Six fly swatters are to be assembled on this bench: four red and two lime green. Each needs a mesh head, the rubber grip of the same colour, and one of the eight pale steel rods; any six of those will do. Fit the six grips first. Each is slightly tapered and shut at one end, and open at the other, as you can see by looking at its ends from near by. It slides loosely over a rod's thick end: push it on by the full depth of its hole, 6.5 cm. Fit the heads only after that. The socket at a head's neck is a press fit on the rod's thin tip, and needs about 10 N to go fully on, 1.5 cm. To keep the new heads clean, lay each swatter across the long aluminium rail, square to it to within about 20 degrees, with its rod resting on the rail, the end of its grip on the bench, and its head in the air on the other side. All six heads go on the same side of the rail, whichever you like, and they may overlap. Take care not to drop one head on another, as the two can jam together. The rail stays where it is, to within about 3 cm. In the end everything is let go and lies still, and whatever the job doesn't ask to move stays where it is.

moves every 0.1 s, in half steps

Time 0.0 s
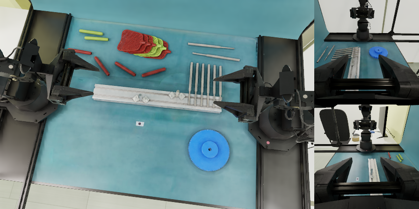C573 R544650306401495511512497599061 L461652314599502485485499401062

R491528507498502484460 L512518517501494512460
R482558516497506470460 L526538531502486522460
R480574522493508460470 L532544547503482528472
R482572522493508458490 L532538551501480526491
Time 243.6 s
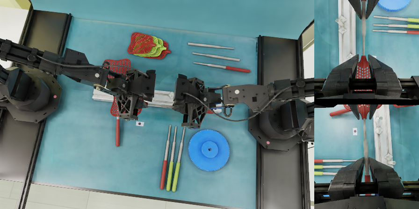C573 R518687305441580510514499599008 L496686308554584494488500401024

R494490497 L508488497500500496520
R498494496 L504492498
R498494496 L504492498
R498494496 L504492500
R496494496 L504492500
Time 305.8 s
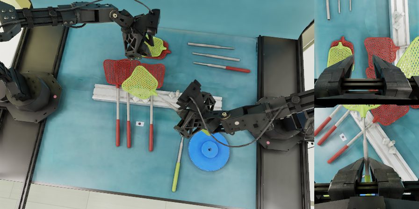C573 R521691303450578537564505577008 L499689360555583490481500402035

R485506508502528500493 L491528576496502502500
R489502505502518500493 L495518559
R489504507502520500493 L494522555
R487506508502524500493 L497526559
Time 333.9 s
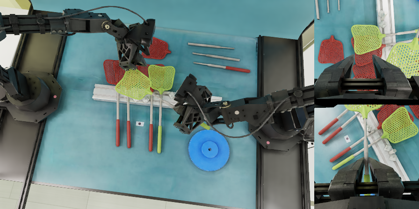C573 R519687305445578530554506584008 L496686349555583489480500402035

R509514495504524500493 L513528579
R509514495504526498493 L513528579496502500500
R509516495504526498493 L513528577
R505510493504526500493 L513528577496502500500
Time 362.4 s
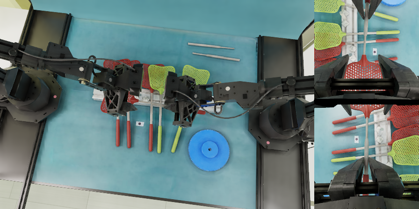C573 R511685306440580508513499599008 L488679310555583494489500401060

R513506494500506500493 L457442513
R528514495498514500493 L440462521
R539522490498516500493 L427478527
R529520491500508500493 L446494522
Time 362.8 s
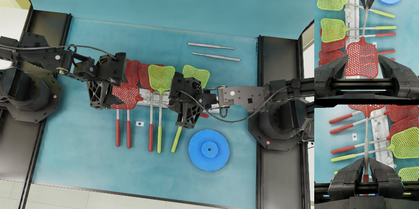C573 R515686305441579512521500598008 L478670313557582493488500401061

R521514494502512500493 L444500522
R518512496500520500493 L434500526
R519512494500526500493 L423498531
R515512494502516500493 L446506522
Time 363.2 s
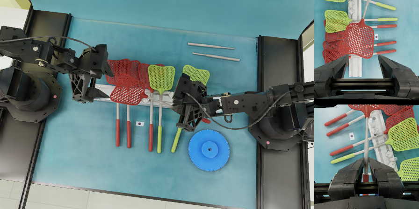C573 R517687305441579520534502594008 L467667317558582493488500401061

R516512496504516500493 L446506520501500506500
R518512498502522500493 L436506523501500506500
R520514498502526498493 L425500529
R516512498502516498493 L448506520499498506500
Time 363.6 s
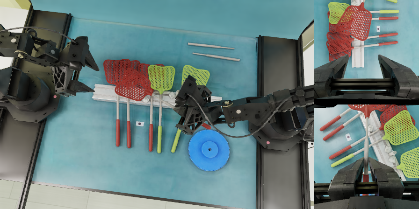C573 R519687304443578528547503588008 L457664321558581493488501401061

R520514498502522498493 L475514511499498508500
R524518497502534498493 L492518503499500508500
R528520495502540500493 L498520502499500508500
R528522495504540498493 L500518502501500506500
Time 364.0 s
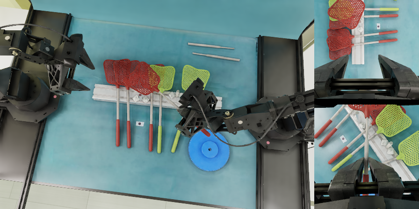C573 R523688304449577538565505576008 L455664321558581493488500401061

R526520497504542500493 L500518502501500506500
R526516499506542499493 L500518502501500506500
R522512498506542501493 L500516502
R522512496504542502493 L502512502
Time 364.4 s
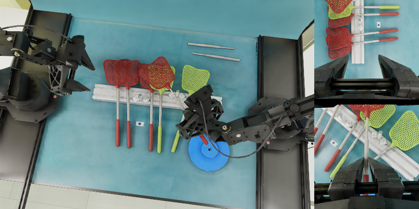C573 R527691303461576551583506555008 L454666321556583493488500401061

R522512498504544502493 L502506502
R522512498504544502493 L500502502
R520514498504544502493
R520516498506544499493
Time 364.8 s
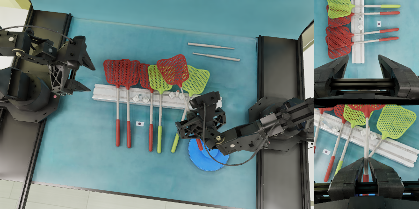C573 R531692302474575561595508530008 L454666321555583493488500401061

R518518496506544499493
R520520498506546501493
R520520498506546501493
R518522500506546501493
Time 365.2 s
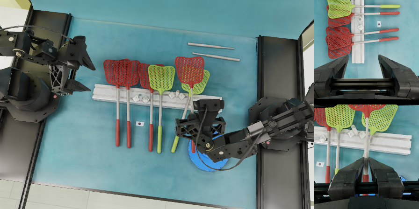C573 R535696302491574567600509503008 L454666321555583493488500401061

R516522500506544499493
R514522500506544499493
R515526504506544499493
R513530509508546499493
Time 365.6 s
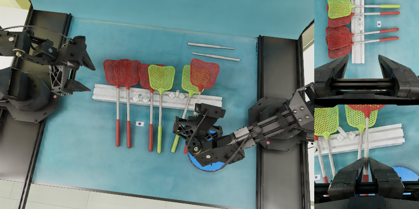C573 R537700301508573568597511477008 L454666321555583493488500401061

R511548511506530499493
R507556509506514497493
R505556509504504498493
R509552511504502496493
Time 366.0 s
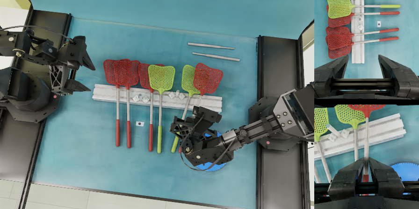C573 R536708301513573567594512468008 L454666321555583493488500401061

R512542513506502495493
R512528513506502495493
R513524511506502495493
R511522507506502497493
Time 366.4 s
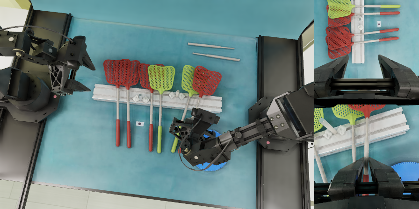C573 R536713301514573567594512468008 L454666321555583493488500401061

R511522507506502495493
R511520505506500495493
R509520505506500495493
R508520503506500497493
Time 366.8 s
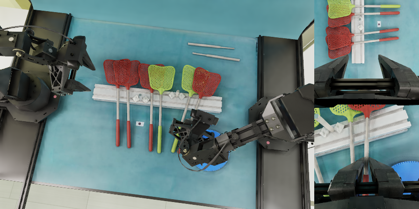C573 R536716301515573567594512467008 L454666321555583493488500401061

R508516503506500497493
R508510503
R508506503
R509504505
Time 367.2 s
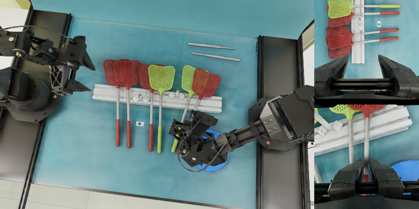C573 R536717301514573567594512467008 L454666321555583493488500401061

R509502505
R509502505
R509502505
R508502503
R509502505
R504500504
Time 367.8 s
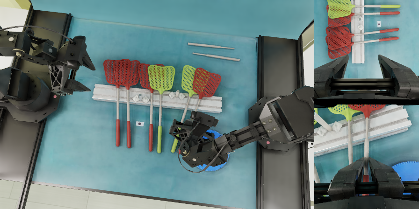C573 R537718301515571568594511468008 L454666321555583493488500401061

R504500502
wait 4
R500502500
hold
R500504500
R500506500
R500504500500500500514
R500504500498500500514
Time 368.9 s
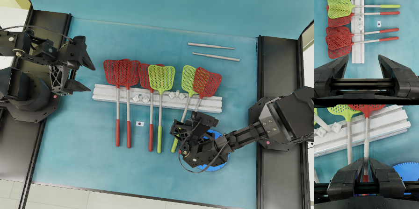C573 R538718301515571569594511468015 L454666321555583493488500401061

R500504500498500500511
hold
R500500500
hold
R500490500
R498482500498500504500
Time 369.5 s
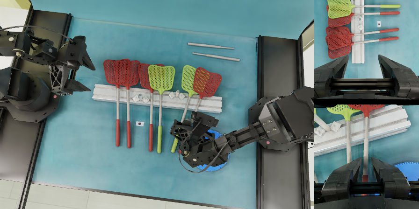C573 R538718301515571569594511468021 L454666321555583493488500401061

R498470500497500508500
R498458500495500513500
R498426500495500511540
R498398500497500506540
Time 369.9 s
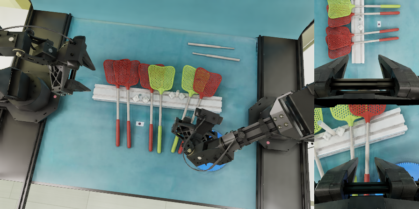C573 R538710301512573567594514468045 L454666321555583493488500401061

R508384497498502504527
R511378495498502504508
R523380493
R537386490
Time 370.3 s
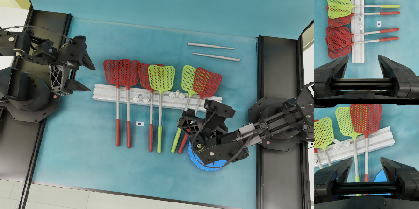C573 R542691301513573567593514466061 L454666321555583493488500401061

R547390485
R549392484
R531428488
R511462493
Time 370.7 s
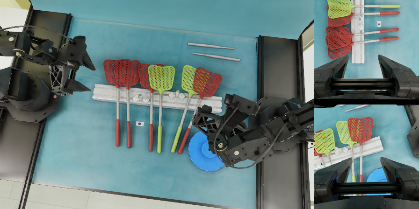C573 R550677300513573567593515466061 L454666321555583493488500401061

R497484494
R494488497
R491490495
R491490495
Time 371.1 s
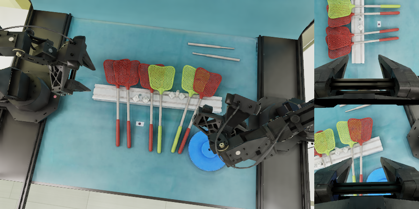C573 R550676299513573567593515466061 L454666321555583493488500401061

R496492496
R498496498
hold
hold
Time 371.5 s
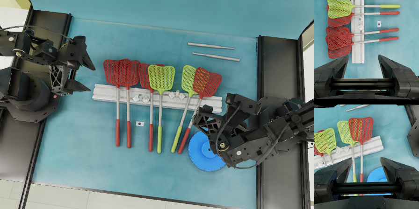C573 R550675299512573567593515467061 L454666321555583493488500401061

hold
hold
hold
hold
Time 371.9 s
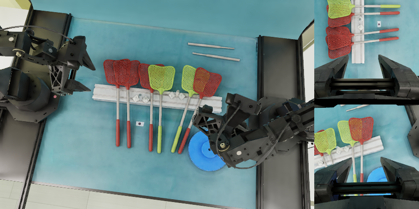C573 R550675299512574567593515467061 L454666321555583493488500401061

hold
hold
hold
hold
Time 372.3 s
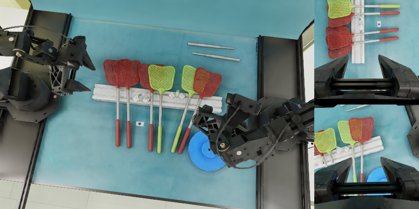C573 R550675299512573567593516467061 L454666321555583493488500401061

hold
hold
hold
hold
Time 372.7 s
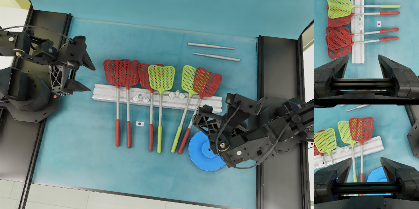C573 R550675299512573567593516467061 L454666321555583493488500401061

done
